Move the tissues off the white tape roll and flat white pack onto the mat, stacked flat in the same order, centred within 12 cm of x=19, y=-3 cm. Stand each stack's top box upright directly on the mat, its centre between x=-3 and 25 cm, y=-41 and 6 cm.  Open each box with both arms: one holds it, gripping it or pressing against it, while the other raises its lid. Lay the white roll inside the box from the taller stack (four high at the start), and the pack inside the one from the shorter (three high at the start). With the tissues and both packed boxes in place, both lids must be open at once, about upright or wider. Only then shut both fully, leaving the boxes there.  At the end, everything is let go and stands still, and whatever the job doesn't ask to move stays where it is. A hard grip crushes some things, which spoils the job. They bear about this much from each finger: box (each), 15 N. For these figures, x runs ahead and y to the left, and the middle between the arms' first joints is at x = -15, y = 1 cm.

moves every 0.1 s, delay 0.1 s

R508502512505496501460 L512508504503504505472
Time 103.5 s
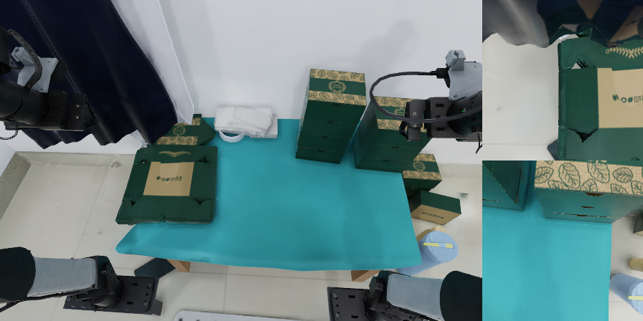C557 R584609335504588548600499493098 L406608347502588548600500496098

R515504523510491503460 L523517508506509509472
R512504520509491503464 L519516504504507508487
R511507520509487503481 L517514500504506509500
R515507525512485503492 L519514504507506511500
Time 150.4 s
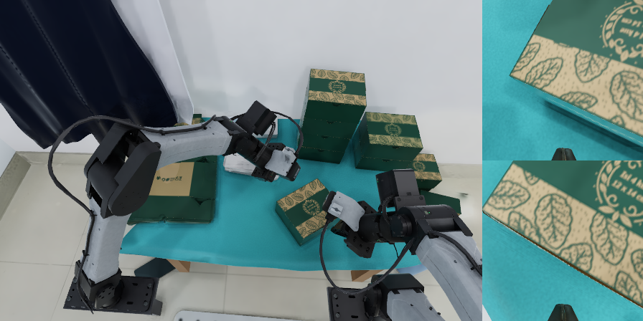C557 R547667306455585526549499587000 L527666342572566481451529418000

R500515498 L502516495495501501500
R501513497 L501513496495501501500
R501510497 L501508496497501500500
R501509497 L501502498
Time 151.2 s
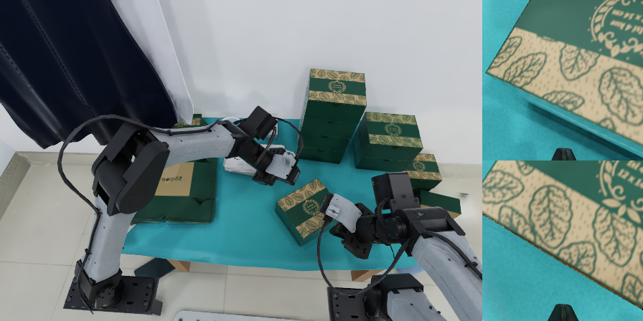C557 R547670306456586525550500587000 L528671341572566476450525417000

hold
hold
hold
hold
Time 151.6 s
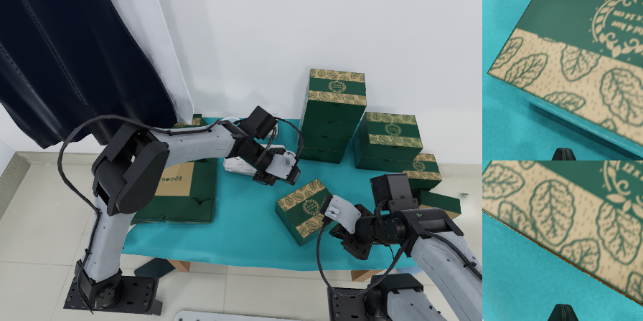C557 R547671306456586525550500587000 L528671341572566477450525417000

hold
R499501502 L501501498
R498503503 L502502495500501501500
R498503504 L502503494
R498503503 L503502495
R498503504 L502502495
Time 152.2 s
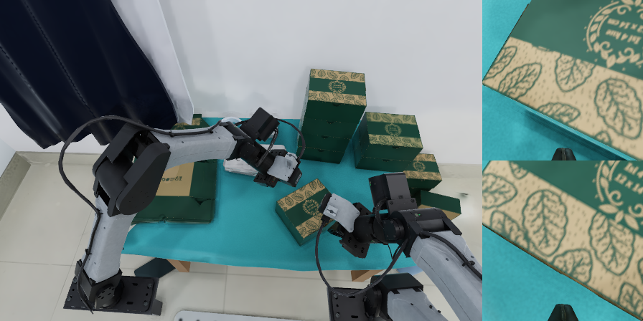C557 R546671307456586526549498587000 L529671339572566476449525418000

R498502503 L501502497
L499502499
L499501502
L499501503
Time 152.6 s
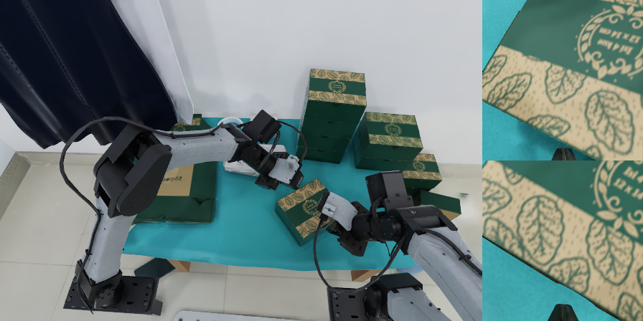C557 R546672308456586526549499587000 L530671338571566475448524418000

L499500503
L499500503
L499500502
R500498501 L499500502
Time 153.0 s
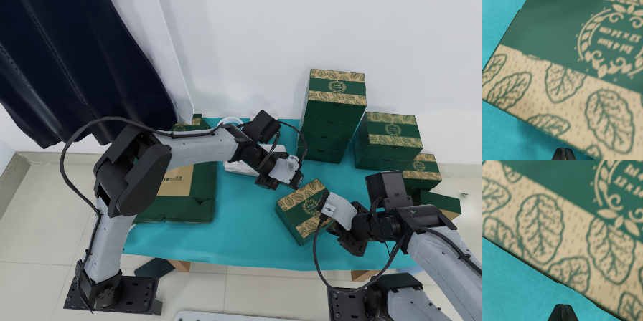C557 R546672308456586525550500587000 L530671338571566475449524418000

R500498501 L499500502
R500498501
R500498501
R500498501
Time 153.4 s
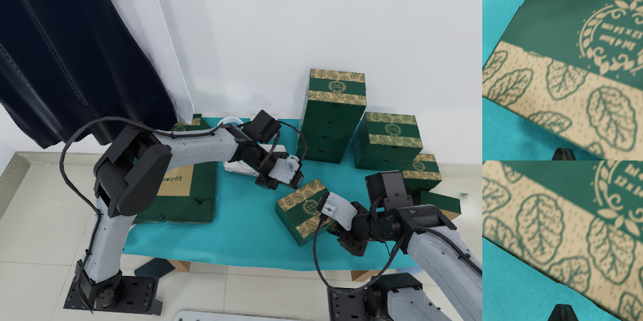C557 R546672308456586525550500587000 L529672338571566476449524418000

R500498501
R500498501
R500498501
R500498501
R500498501
R500498501
R500498501
R500498501
R500498501
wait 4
R498502502 L501499499
R497503503 L501499497
R496503505 L502499496
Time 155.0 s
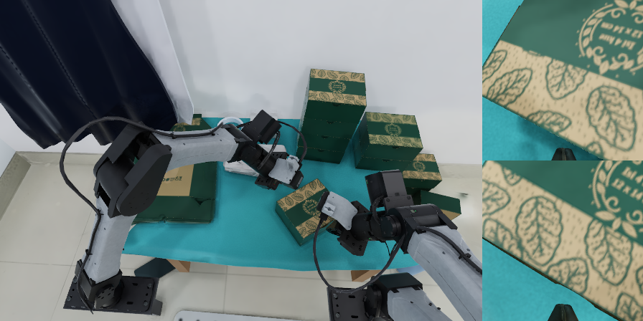C557 R546672308456586525550500587000 L529672338571566476449524418000

R496502506 L503498495
R498502504 L503497496
R499500504 L503496497
R499499504 L502496497
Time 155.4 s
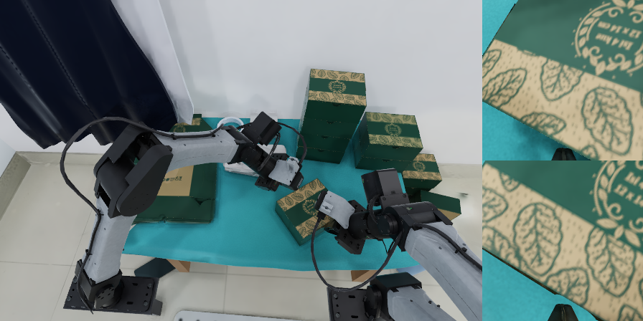C557 R545672309456587524549501587000 L529672338571567476449524417000

R499499504 L503495497
R499499504 L503496497
R499499504 L503495497
R499499503 L502495497
R499499503 L502495497
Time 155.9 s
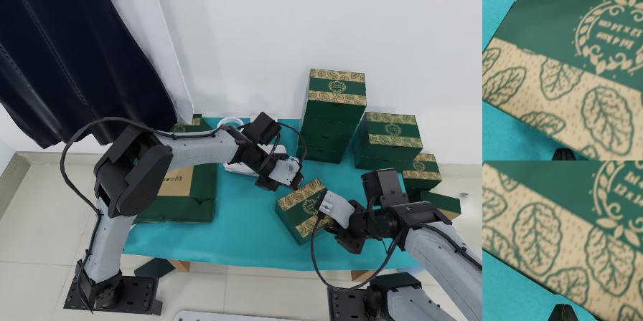C557 R545673309456587524550501587000 L529673338570567476450524417000

R499499502 L502495497
L502495496
L503495496
L502495496
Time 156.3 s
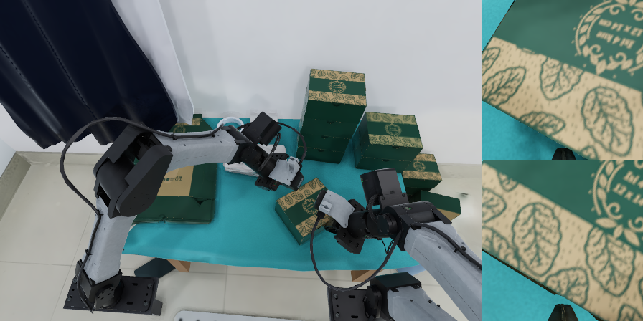C557 R545673309457587525550500587000 L529673338570568477450524417000

L502496496
L502496496
L502498496
L502498496
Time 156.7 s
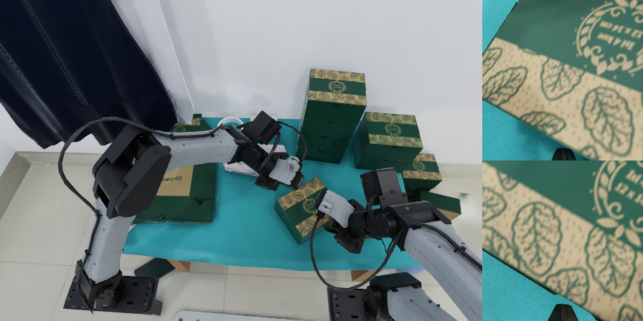C557 R545673309457587525550500587000 L529672338571567478450525417000

L502499496
L502499497
L502499497
L502499497
L501499497
L501499497
L501499497
L501500497
R500499501 L502501497
R500497500 L502502497
R499494501 L501503497
R499489501 L501503497
R499485501 L500504496
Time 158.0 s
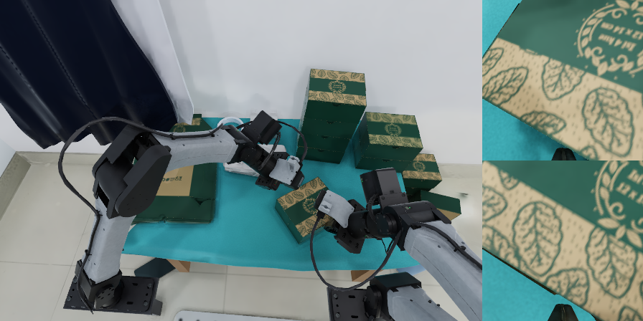C557 R545673309457587524550500587000 L530672338571567478450526417000

R499479504 L500505497
R498474506 L499505498
R496470509 L499505498
R495469511 L499505498
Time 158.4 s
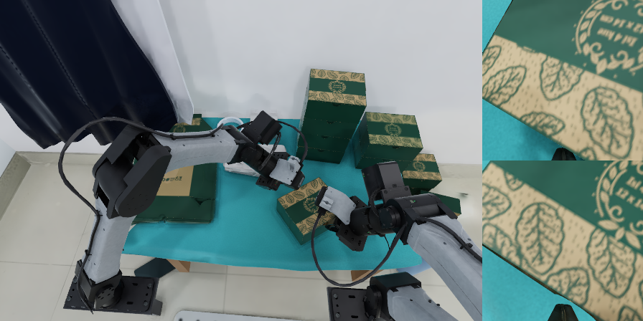C557 R545668309457588522550503587000 L530671338572566477450526418000

R494469513 L499505498
R494474512 L498506499
R497483508 L498506499
R498491505497502499500 L498506499
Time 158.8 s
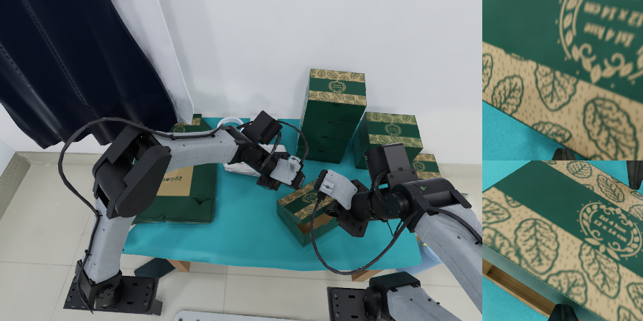C557 R542655314455585527549498587000 L531671338572566477450526418000

R499495503495502499500 L497506499
R498496502495501498500 L497508500
R499499501496501498500 L497508500
R500501499496501498500 L497509501
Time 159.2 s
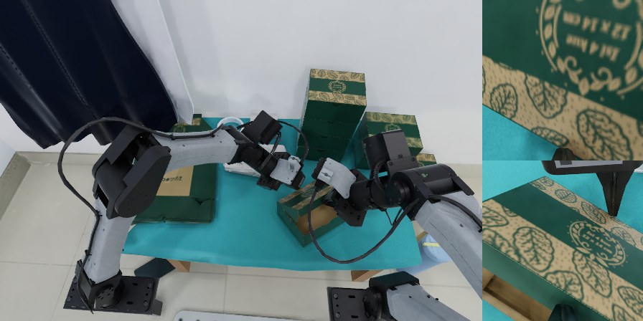C557 R540650318454584528549498587000 L531670337573564476449526418000

R501503499495501497500 L496509502500498503500
R501503499495501497500 L496509502500498503500
R501503499495501497500 L496510502500498503500
R501504499495501497500 L496510503500498503500
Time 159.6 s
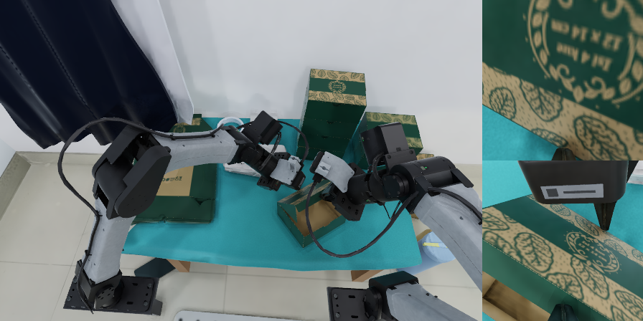C557 R539648320453584528549498587000 L531670337573564475449526418000

R503506497495501497500 L496510503500498503500
R504508495495501497500 L496510503501498503500
R505510493495501497500 L496510503501498503500
R505511493495501496500 L496510503501498504500
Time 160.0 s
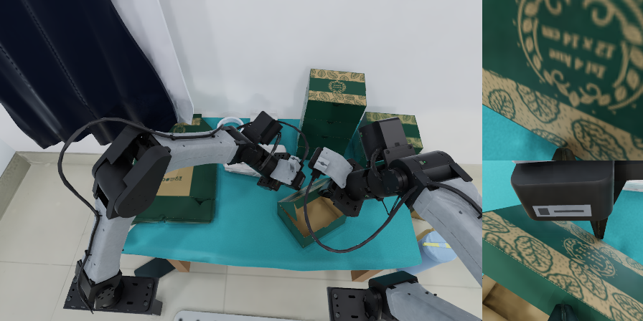C557 R538647321453584528549498587000 L531670337573564475449526418000

R505511493494501496500 L496509503501498504500
R505512493494501496500 L496510503501498504500
R505511493495501497500 L496509503501498504500
R505512493495501497500 L496509503501498503500
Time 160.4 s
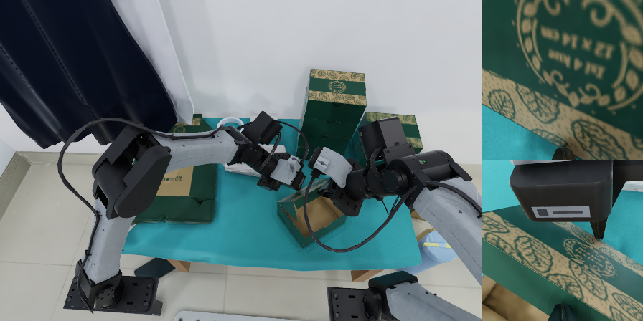C557 R538647321453584528549498587000 L531670337573564475449526418000

R505512493494501496500 L496509503501498503500
R503511495494501496500 L493509507501498504500
R502508498494501496500 L491509511501498504500
R502502497495501497500 L490508514501498503500
R504498495495501497500 L490506517501498503500
